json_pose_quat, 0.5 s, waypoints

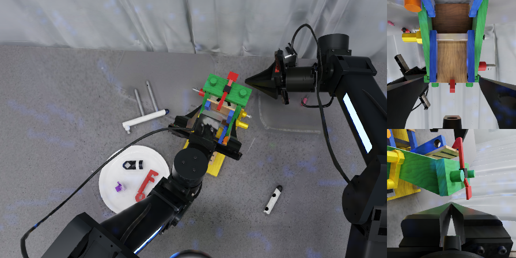R 548 -142 161, 20 89 -40, 28 34 90, 0. L 463 -58 151, 87 -42 -26, 43 90 0, 83. Camera 235 0 768, 31 -1 -95, -2 -100 0
{"right": {"position": [0.548, -0.142, 0.161], "rotation": [0.006, 0.176, 0.817, 0.549], "gripper": 0.000}, "left": {"position": [0.463, -0.058, 0.151], "rotation": [0.594, 0.176, 0.773, -0.134], "gripper": 0.083}}

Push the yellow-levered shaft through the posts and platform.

{"right": {"rotation": [0.005, 0.177, 0.818, 0.548]}, "left": {"position": [0.460, -0.056, 0.155], "rotation": [0.596, 0.171, 0.773, -0.132]}}
